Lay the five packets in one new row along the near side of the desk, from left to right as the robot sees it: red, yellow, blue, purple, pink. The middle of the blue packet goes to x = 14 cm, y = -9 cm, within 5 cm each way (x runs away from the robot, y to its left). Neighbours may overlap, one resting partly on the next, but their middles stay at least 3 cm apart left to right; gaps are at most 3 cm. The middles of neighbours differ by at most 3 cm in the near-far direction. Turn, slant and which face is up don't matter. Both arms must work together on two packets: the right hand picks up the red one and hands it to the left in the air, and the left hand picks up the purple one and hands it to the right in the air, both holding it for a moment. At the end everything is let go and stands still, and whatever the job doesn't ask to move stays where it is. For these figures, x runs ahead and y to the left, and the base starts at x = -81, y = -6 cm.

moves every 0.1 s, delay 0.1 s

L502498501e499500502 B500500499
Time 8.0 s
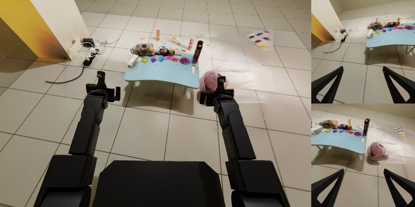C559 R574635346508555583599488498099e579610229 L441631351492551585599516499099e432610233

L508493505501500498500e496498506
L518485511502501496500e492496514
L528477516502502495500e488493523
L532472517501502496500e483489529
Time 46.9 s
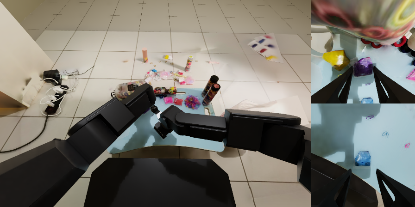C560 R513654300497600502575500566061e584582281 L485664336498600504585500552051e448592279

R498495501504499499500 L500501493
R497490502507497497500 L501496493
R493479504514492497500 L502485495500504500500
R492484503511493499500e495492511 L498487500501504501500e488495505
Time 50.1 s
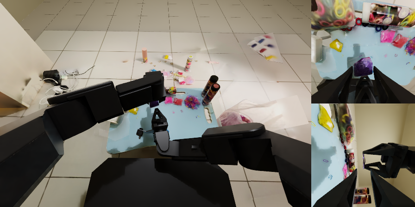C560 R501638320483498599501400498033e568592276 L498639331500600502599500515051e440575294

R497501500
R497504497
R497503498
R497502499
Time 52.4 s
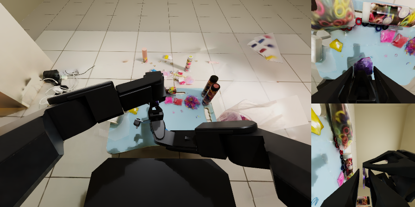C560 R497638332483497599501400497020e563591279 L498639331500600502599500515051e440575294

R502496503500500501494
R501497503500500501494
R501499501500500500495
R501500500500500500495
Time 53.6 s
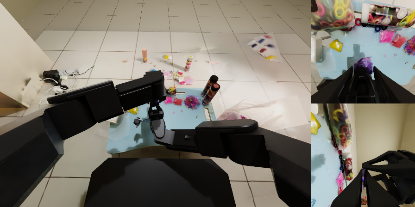C560 R497637333484498599501400498006e563590279 L499638331500600503599499515051e440575294

hold
hold
hold
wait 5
L499501500500499501517
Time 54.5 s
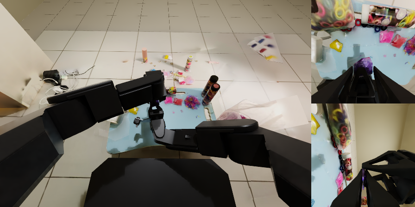C560 R497637333484497599501400498007e563590279 L499638331500600503599499515051e440575294

L499501500500499501517
R501502499 L499501500500500500511
R501502499
R500502499
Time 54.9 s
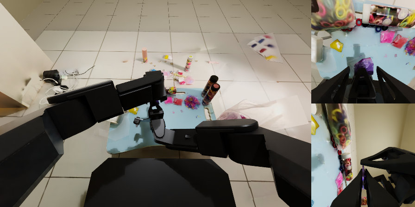C560 R497636333484497599501400497007e564590279 L498638331500600503599500516067e440575294

hold
R501502499
R501502500 L501498500
L501497500
R503503490497500499500 L500493506
R505504481493501499500 L499490512
R513507467484501500500 L496492512502504500500
R521511458478501499500 L494497507501508500500
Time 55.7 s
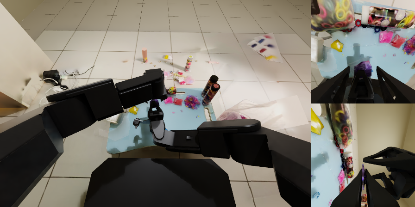C560 R498637330486505599500400505007e567590279 L499636333501600503599499514067e439573295

R528512459475501499500 L487506498500516501500e483489504
R529514464473502499500 L481508497500521502500e477485504
R528512468474502499500 L478505501502524502500
R529512470474502500500e537491492 L481504501502525501500
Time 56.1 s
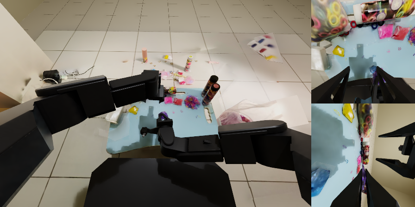C560 R510645315492541591498409541007e581587277 L496638332501600502599499488067e434569296

R531510473475502499500e536489492 L481506498501526501500
R533509476476504499500 L480507498501526501500
R529515477478503499500 L480505500501525502500
R525518482481503499500 L479505500501526502500
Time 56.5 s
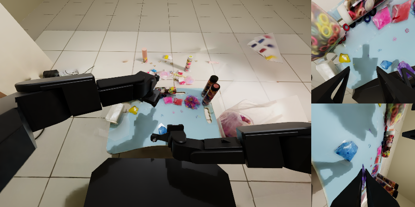C560 R522652302497573568498432573007e593584274 L491641330503600501587498451067e427565297

R517520493489502499500 L480506501502526501500
R509519502497501500500 L477508501502524502500
R506516503 L476509501501524502500
R508512502500502498500 L476508503501524502500
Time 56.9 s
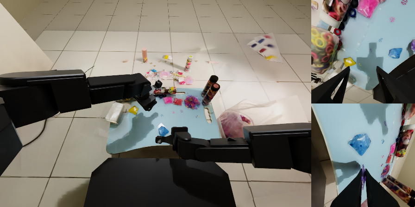C560 R525657299496581558499442582007e597582273 L487643329504600501564498424067e422561297

R508513500499502497514 L475508504501524503500
R507513500499501497508 L475508504501524503500
R505511497499501498514 L475508504502524503500
R500505495500500499508 L475508503501523502500
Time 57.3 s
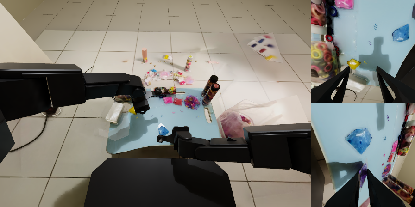C560 R528659300498581558499442581017e597582273 L482646327505600500525499403067e421555299

R500504493499500499518 L475508502501524502500
R499502493499500500514 L475508504502524503500
R499499492500500500522 L477509503501523502500
R499495490500500500516 L479509504501524502500
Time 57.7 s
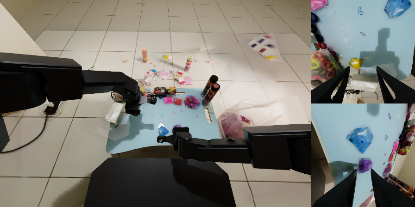C560 R528659299499582558499442582037e597582273 L475650326504600499486500401067e422551301

R497485490500499501519 L484515510500522502500
R498477492500499501512 L491520515500520502500
R501478496500499501507 L499521518502515502500
R502484500 L502518516501511501500
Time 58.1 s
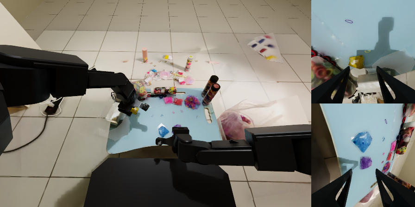C560 R526654295499582557500443582058e598582272 L469656329503600498456500410067e427550304

R503492502 L498511511501505502500
R503498501 L497505506
R504500501
R504500502
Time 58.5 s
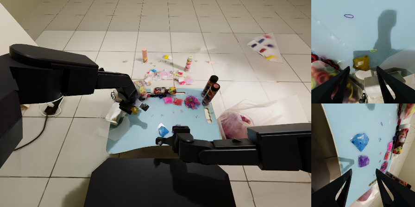C560 R526651295497582557500443582059e600581273 L469659332502600499450500413067e433551305

R504500502 L502501500
R504500502 L502501500
R503500501 L502501500
L502501500
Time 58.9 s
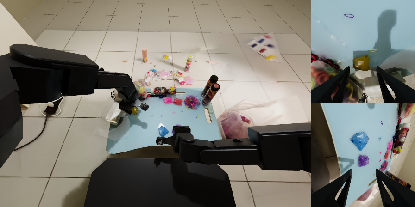C560 R527651295498582557500443582059e600580273 L469659332502600499450500413067e433551305

hold
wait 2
L501505499499500499500
L501509498499499499500
L499510500
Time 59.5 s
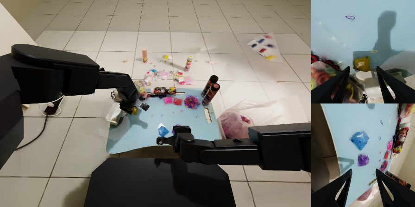C560 R527651295498582557500443582059e600580273 L470660333503600499451500413067e434551305

L498512497
L498510497e499511496
L498509499e498511496
L502508499
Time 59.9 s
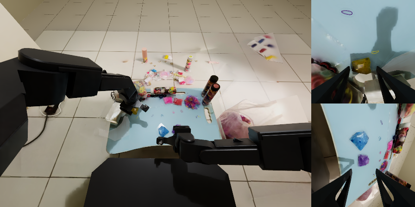C560 R527651295498582557500443582059e600580273 L469663333502600499450500413067e435553305

L499507500
L500506500
L500505500501500500495
L500504499501500500495
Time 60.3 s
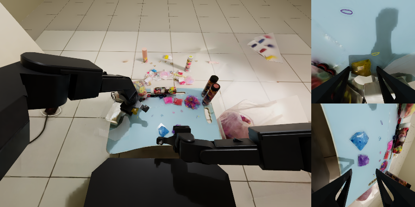C560 R527651295498582557500443582059e600580273 L469664333503600498451500413066e435555304

L500505498500500500494
L500505498500500500494
L499505498500500500494
L500504497500500500494
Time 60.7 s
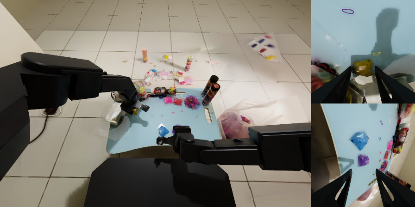C560 R527651295498582557500443582059e600580273 L469664333503600499451500413058e435555304

L499504497500500500494
L500504497500500500494
L500504497500500500494
L500504497500500500495
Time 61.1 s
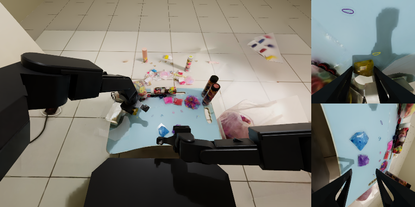C560 R527651295498582557500443582059e600580273 L469664333502600499451500413052e435555304

L500504497500500500494
L500504497500500500507
L500504497
L500504497
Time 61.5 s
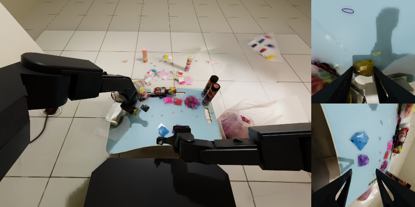C560 R527651295498582557500443582059e600580273 L469664333502600499451500413050e435555304

R501501509497501500500 L502499495
R502501518494502501500 L503494493
R504498543490506502505 L509486486
R509500559486509501505 L514480482499499498500
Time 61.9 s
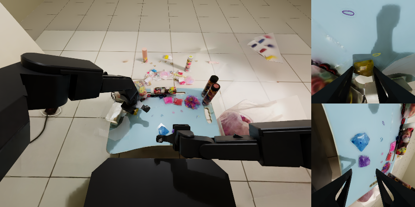C560 R527651297497588548501452588059e600578276 L471663332500600500452500413050e435555304

R511498575487510500507 L516485476499498498500
R508499575485510501505 L520490474
R503501574484510502507 L524494469499499497500
R506503575483511501505 L525499464498498497500
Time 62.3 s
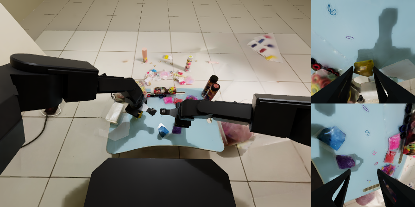C560 R531651319497597523511477597067e597567286 L478658324501600501454501411050e431555303

R509513569486511500505 L522501462498498498500
R509522562488511499500 L522500464498498499500
R507527543491509498500 L523499467
R504526532494507499500 L526499468499499498500
